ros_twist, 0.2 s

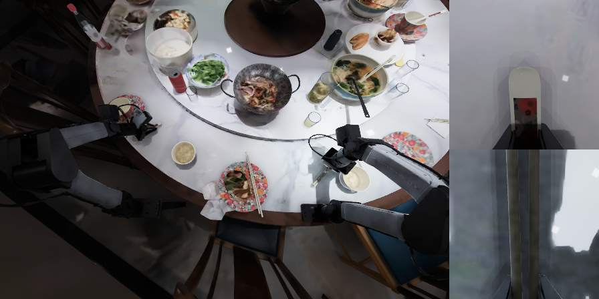R 198 -447 16, -3 -21 -98, -69 -70 17, 15. L 378 387 15, 44 -52 -74, -76 -65 1, 14. Camera 42 1 718, 31 3 -95, 2 -100 -3

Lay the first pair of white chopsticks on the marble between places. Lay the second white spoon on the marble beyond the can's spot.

right_twist: {linear: {x: 0.000, y: 0.000, z: 0.000}, angular: {x: 0.00, y: 0.00, z: 0.00}}
right_gripper: {position: 0.010}
left_twist: {linear: {x: 0.000, y: -0.004, z: 0.002}, angular: {x: 0.00, y: 0.00, z: 0.00}}
left_gripper: {position: 0.009}
